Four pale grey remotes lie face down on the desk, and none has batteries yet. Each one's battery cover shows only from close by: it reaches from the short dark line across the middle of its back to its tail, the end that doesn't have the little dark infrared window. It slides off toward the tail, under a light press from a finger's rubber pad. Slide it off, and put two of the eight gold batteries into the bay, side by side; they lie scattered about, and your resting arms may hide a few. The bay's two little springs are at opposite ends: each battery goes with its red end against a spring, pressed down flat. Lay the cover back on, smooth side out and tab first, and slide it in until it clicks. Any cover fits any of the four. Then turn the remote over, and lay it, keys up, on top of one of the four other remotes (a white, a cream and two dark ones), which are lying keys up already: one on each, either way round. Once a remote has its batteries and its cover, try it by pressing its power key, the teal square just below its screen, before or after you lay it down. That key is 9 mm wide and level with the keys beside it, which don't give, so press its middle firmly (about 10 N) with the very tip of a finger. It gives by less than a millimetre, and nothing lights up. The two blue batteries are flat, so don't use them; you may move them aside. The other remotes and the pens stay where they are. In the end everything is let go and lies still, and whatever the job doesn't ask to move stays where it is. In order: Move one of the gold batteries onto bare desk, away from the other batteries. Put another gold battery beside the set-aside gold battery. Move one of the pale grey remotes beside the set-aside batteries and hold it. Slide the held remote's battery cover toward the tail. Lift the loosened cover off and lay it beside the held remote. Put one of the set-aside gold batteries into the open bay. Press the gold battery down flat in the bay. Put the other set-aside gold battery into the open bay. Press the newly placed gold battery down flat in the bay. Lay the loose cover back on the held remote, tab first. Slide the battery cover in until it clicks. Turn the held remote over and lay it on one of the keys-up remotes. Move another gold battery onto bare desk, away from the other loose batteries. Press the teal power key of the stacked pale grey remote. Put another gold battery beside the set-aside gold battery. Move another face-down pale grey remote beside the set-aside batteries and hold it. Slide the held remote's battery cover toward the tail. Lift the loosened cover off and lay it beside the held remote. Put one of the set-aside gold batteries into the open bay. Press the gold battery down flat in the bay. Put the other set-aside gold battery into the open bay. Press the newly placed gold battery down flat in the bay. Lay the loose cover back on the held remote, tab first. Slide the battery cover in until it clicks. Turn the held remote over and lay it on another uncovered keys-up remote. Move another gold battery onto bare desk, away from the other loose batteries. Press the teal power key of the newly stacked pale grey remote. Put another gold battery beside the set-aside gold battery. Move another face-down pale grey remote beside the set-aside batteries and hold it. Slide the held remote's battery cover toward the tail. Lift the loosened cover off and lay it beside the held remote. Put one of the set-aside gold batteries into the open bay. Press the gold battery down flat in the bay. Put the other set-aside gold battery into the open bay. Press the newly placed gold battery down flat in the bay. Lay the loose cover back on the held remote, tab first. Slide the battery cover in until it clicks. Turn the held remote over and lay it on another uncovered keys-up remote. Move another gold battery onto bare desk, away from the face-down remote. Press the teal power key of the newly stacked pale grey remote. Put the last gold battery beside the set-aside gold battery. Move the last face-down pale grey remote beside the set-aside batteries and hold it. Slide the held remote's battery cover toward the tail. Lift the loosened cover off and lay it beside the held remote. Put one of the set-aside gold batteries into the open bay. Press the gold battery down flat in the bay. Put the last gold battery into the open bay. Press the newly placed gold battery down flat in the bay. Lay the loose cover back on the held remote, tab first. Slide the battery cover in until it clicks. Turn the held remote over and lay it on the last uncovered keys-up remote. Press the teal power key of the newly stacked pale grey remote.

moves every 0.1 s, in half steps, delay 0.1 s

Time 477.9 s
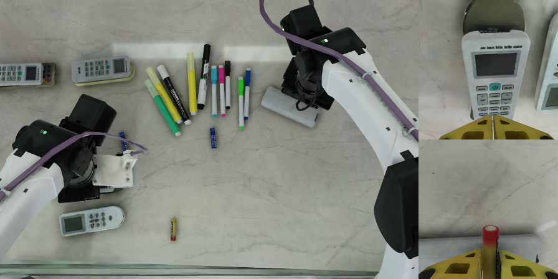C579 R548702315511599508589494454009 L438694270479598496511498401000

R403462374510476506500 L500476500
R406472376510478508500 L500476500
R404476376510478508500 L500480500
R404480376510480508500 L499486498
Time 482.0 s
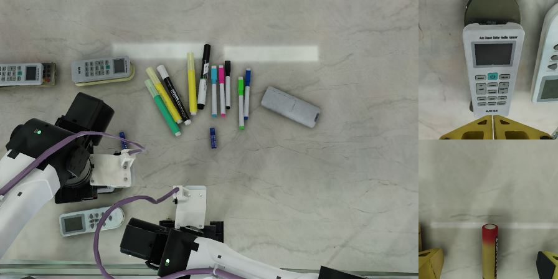C579 R491711246501599517600498501066 L438691270479598496512499401000

R517454495499500498500
R544448503502494493500
R567440512506488492500
R568434548520472507500
R570440579531458517500
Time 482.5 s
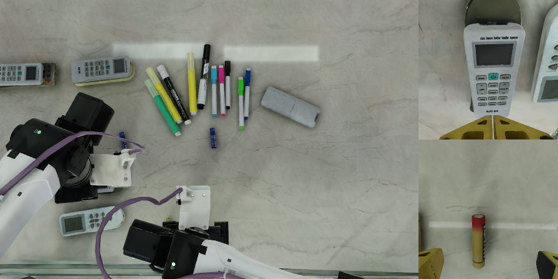C579 R495705246501598518600498504066 L438691270479598496512499401000

R584448608541446522500
R586448622548434527500
R589456611548424525500
R584460600546418525500
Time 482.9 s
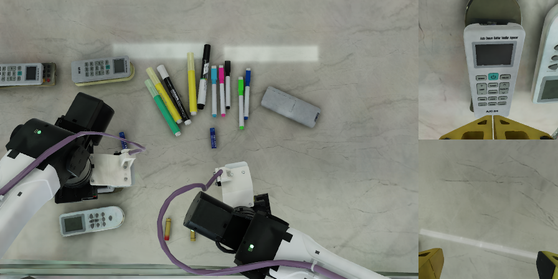C579 R511700258491595529598503520066 L438691270479598496512499401000

R567466582540414527500
R557472568536412528500
R546474556535414530500
R538472550533416533500
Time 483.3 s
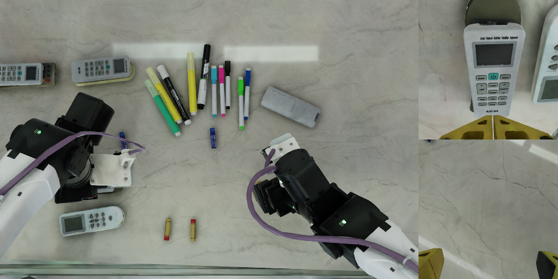C579 R533698274472588538587507548066 L438691270479598496512499401000

R533464562538418536500
R531454579543422538500
R541468572537426538500
R552472565531430539500
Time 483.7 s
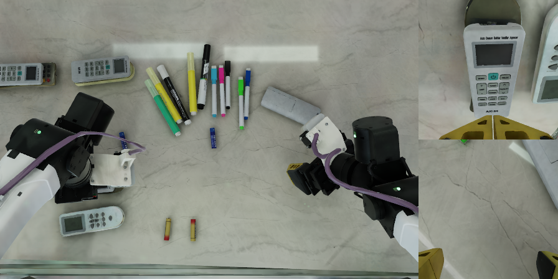C579 R546698285452581535572514568066 L438691270479598496512499401000

R554476565535436530500
R550488559535442522500
R522492546537452513500
R504496538534464510500
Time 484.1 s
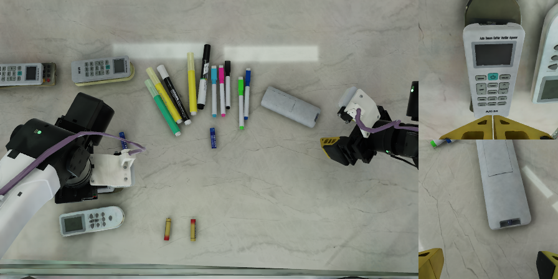C579 R560699299438572531555511583066 L438691270479598496512499401000

R489492520527474509500
R483490515521482511500
R485484512518488512500
R487482512516490512500
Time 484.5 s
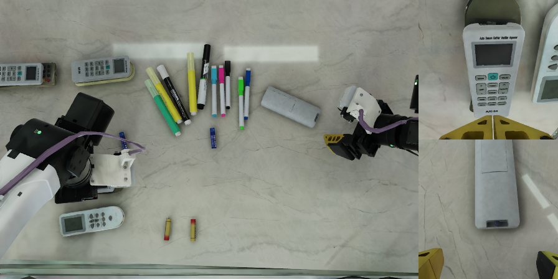C579 R561701301436571529546505588066 L438691270479598496512499401000

R486484508511490512500
R485484506509492512500
R487484507509492512500
R487484507509492512500
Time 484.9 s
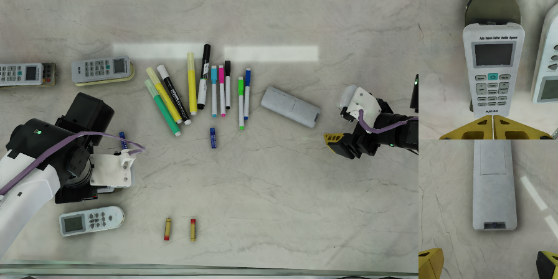C579 R560701301435570530545504589066 L438691270479598496512499401000

R487484507509492510500
R491486506508496508500
R495488505506498507500
R499494502
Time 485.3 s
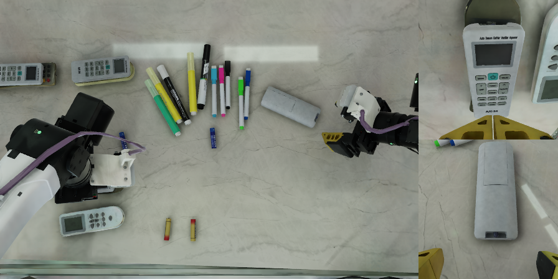C579 R559699302431566530543502590066 L438691270479598496512499401000

hold
hold
hold
hold
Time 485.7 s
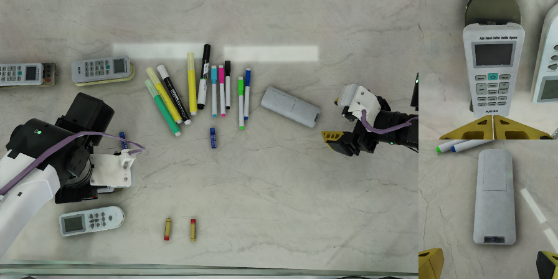C579 R558698302430564531542502591066 L438691270479598496512499401000

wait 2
R494508510503500497500
R489516521507500496500
R476534527505500497500
R468554527
R466562513493500498500
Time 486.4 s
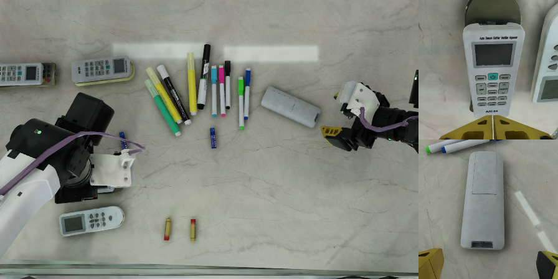C579 R557700306430563534542498591066 L438691270479598496512499401000

R473560501489502499500
R486546493489504497500
R490536492491506496500
R492526492493504496500
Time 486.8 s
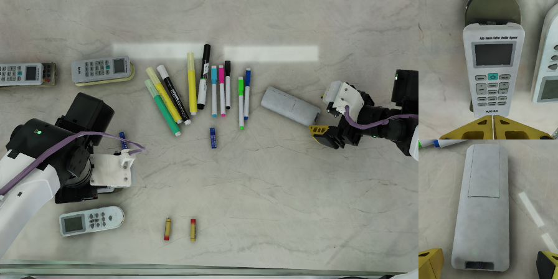C579 R554706307429563532541499591066 L438691270479598496512499401000

R493524489493504496500
R495522489491504496500
R496522486491504496500
R495522487491502496500
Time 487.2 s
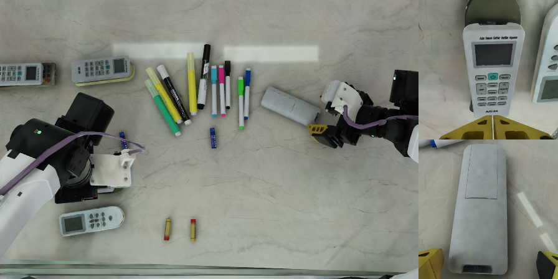C579 R554707308429563533541499591066 L438691270479598496512499401000

R495522487491502496500
R497520488491502496500
R500512492495502497500
R501506496
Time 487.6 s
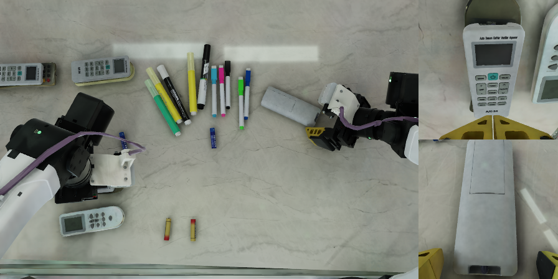C579 R553709307431565531542501591066 L438691270479598496512499401000

hold
hold
R499496502
R499496502
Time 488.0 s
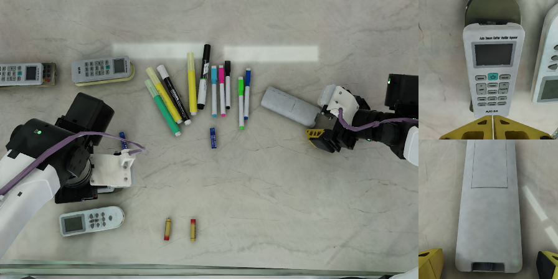C579 R553710306431566531542502591066 L438691270479598496512499401000

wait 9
R501498502501500502470 L500500500500500500520
R501498502501500502470 L500500500499500498520
R501498502501500502484 L500500500500500500515
R501498502500500500492
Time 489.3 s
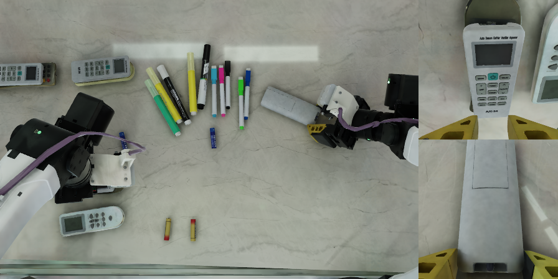C579 R553710306431566531542502591044 L438691270479598496512499401020

R501498502500500500492
R501498502501500502492
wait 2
R498480494
R497464488498500501490
R486442485506504498490
R475420484514508496490
R453418463517514495490
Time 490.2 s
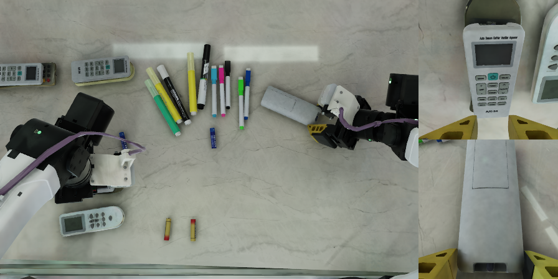C579 R552706305431565532543501590044 L438691270479598496512499401021

R440432445519522493490
R429458427513530495490
R427472426512538497490
R432482429508542500490 L513498495493496496500
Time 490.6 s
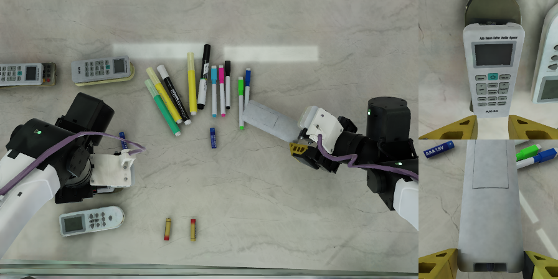C579 R540698291434566538546495589044 L438691270479598496512499401021

R438488436507546502490 L526496487483490492500
R442488445507546504490 L562490484471474483500
R443490449508546508490 L595484484457460476500
R447500454506542509490 L637486493447444464500
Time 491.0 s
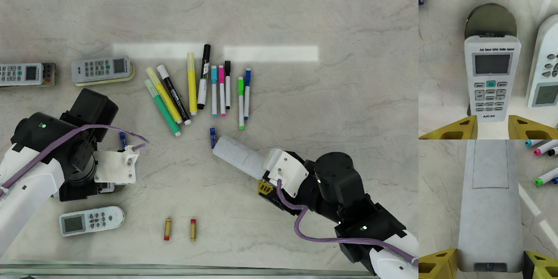C579 R525699273439568541552495585044 L443690271483598491516494401021

R450510457503536510490 L661488498439430458500
R457504476504530514490 L676498502437420450500
R461500492505524517490 L683504506435416447500
R478504512508522516490 L676518510441420447500
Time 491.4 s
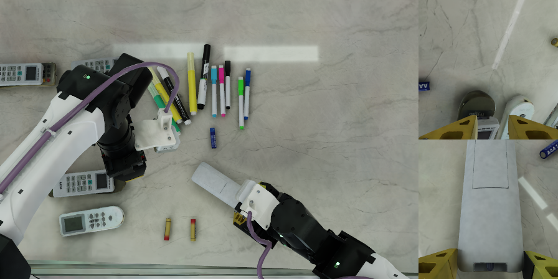C579 R515704260441570541557499582044 L466691276510595470539469413021

R487508522510518516490 L671528522447424448500
R498514525511516510490 L637536518461436461500
R504516522510514508490 L609538521470446471500
R505510519509512504490 L569532511477462483500
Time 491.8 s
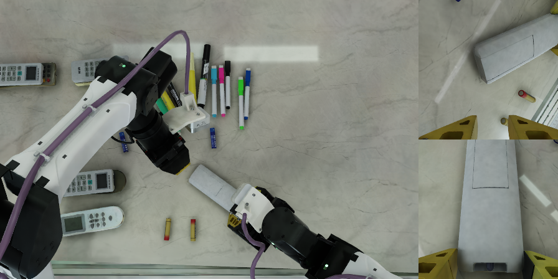C579 R513709260441569542560502580044 L486696278539583459556444439021

R512512513508510500490 L538534496477474491500
R515508511508510498490 L521530493481484497500
R517508508505510497490 L517526494484490496500
R517508508505510497490 L515520494488494495500
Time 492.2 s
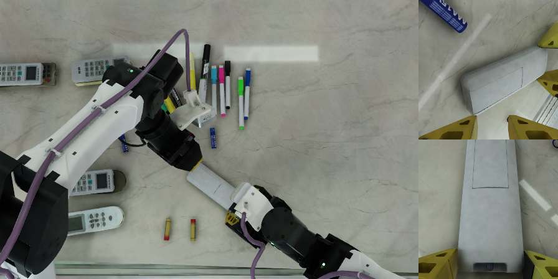C579 R512709260440567543561503580044 L491699279546579460561439449021

R517508508505510497490 L515518494488496495500
R517508508505510497490 L513516493488496495500
R517506508505508497490 L513514493488498495500
R517506508505508495490 L513514493488498495500
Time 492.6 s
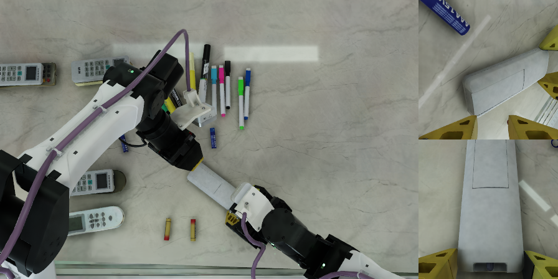C579 R513710261440567544561502579044 L491700279546579460561439450021

R512506507503506495490 L513514493488498495500
R510506506501504496490 L511512495491498496500
R507506502 L510504497495498497500
R506504500 L506498500
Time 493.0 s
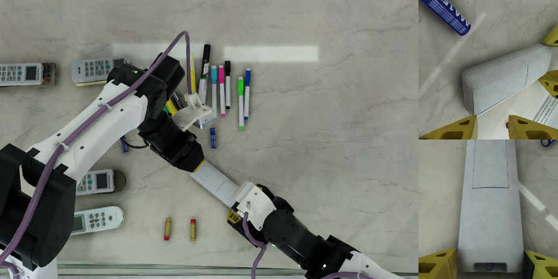C579 R514710262442566547563500578044 L492702278547577457561436453021

R506506498 L505496503
R506506498
R503504497
R503504497
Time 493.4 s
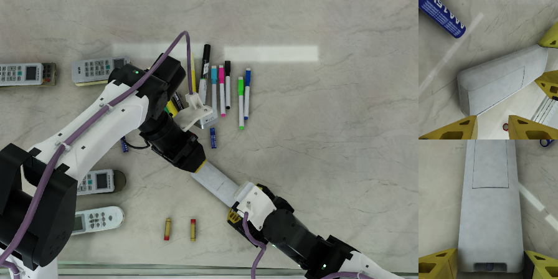C579 R514710262442566547563500577044 L493702278549576457560435454021

R503504497
R503504497
R503504497
R503504497
R503504497
R503504497
R503504497
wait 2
L498508499
L496516499
L496528501
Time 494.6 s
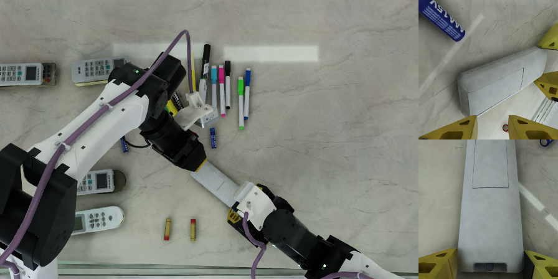C579 R514710262442566547563500577044 L493701278549576457560435454021

L496540501500502500500
L495544497
L493544496
L490540492
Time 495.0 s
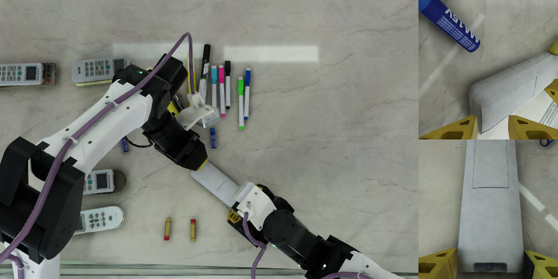C579 R514710262442566547563500577044 L493706279549576457560435454021

L489538490
L489538490
L487542491
L487546489
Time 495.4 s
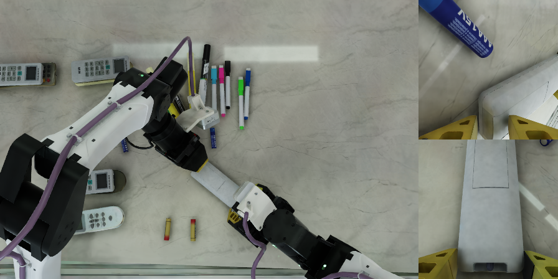C579 R514710262442567547563500577044 L493708279550575457560434454021

L485550489
L485548489501504504500
L484548488502506506500
L484548488502506508500
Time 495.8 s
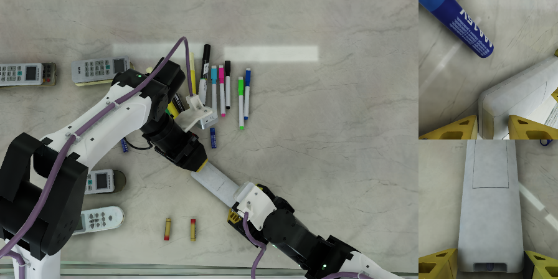C579 R514710262442567547563500577044 L493708279552574457559433456021

L484548488502506508500
L484548488502506508500
L484548488502506508500
L484548488502506508500
L484548488502506508500
L483550490502506508500
L481550490502506508500
L476552494502506508500
L470556497502506508500
L464558503503506510500
L460560506504506509500
